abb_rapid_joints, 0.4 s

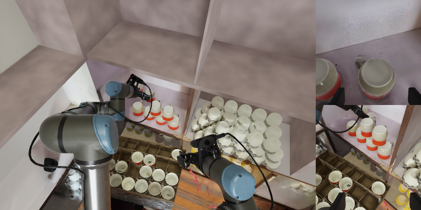R joints -41 -75 -131 -20 83 8, 454 -40 273, 56 43 -71, 61 -80 0, 87. L joints -73 -131 -91 -11 65 31, 836 304 86, 66 -27 -70, -38 -92 -1, 87. Camera 80 -20 1002, 59 19 -78, 30 -95 0
T_ROB_R: MoveAbsJ [-41.2,-75.5,-131.3,-20.4,82.8,8.3], vmax, fine, tool0;
T_ROB_R: g_MoveTo 87.5;
T_ROB_L: MoveAbsJ [-72.9,-131.4,-90.7,-10.8,64.6,31.0], vmax, fine, tool0;
T_ROB_L: g_MoveTo 87.1;

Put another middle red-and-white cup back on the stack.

T_ROB_L: MoveAbsJ [-73.2,-132.3,-89.9,-10.4,65.4,30.1], vmax, fine, tool0;
T_ROB_L: g_MoveTo 87.5;
